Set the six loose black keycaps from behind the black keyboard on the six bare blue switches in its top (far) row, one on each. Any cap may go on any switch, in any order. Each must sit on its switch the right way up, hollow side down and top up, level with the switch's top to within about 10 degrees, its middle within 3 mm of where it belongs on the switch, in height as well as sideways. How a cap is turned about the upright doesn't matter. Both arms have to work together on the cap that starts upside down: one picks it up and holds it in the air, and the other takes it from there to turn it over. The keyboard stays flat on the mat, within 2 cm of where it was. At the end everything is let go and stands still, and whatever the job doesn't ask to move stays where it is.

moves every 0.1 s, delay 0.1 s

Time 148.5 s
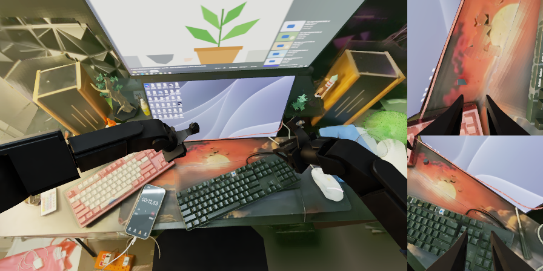C560 R552628310457575549575500566028e615589220 L477650318530594514543501409028e401572275

L494513507
L495514507
L501512505
L504511502499500501500
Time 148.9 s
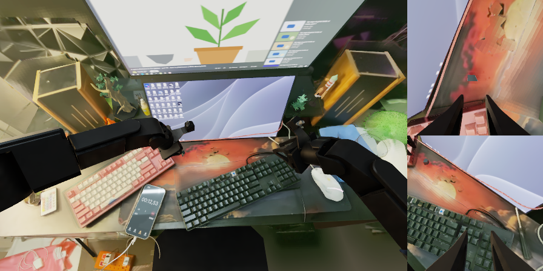C560 R552628310457575549575500566028e615589220 L473654321528595515545500411028e401572276

L503507501
L502507501
L503508501
L504510501
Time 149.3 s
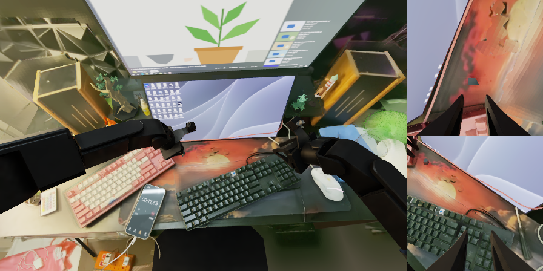C560 R552628310457575549575500566028e615589220 L473656322528595514545500411028e403572277

L504509500
L502506500
L501504500
L502503499
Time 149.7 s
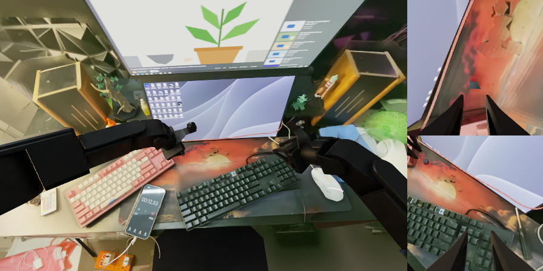C560 R552628310457575550575500566028e615589220 L474657322528595515545501411028e405573277

L502503499
L502503499
L502503499
L502502499
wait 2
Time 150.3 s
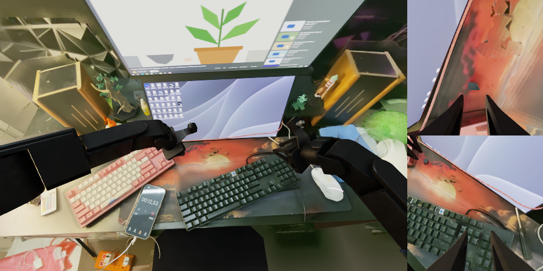C560 R552628310457575549575500566028e615589220 L474658322527595514545500411028e405573277

hold
L501503500500500500509
L502506501500501500509
L502508500500501500506
L501508501
